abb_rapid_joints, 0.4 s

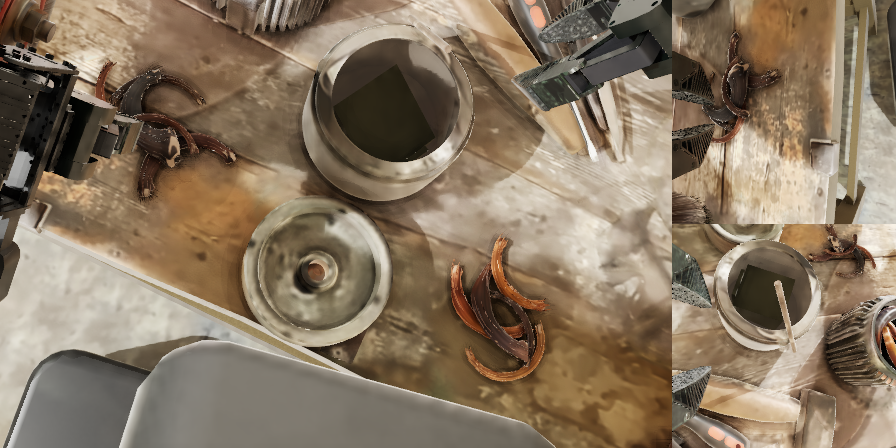R joints -63 -38 55 -100 7 73 92, 479 -142 144, -7 38 -92, 94 -28 -19, 55. L joints -64 78 -82 -142 -50 -21 -68, 324 194 80, 36 -8 -93, 8 100 -5, 19. Camera 121 56 840, 23 -11 -97, 29 -94 17
T_ROB_R: MoveAbsJ [-63.2,-37.8,55.5,-100.3,6.5,72.8,91.5], vmax, fine, tool0;
T_ROB_R: g_MoveTo 55.3;
T_ROB_L: MoveAbsJ [-63.7,77.8,-82.4,-142.4,-49.9,-21.3,-67.8], vmax, fine, tool0;
T_ROB_L: g_MoveTo 18.9;

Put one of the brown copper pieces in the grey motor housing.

T_ROB_R: MoveAbsJ [-69.6,-38.2,62.9,-98.9,0.5,74.0,89.0], vmax, fine, tool0;
T_ROB_R: g_MoveTo 55.2;
T_ROB_L: MoveAbsJ [-61.8,79.8,-84.3,-143.7,-60.1,-25.4,-61.8], vmax, fine, tool0;
T_ROB_L: g_MoveTo 18.6;
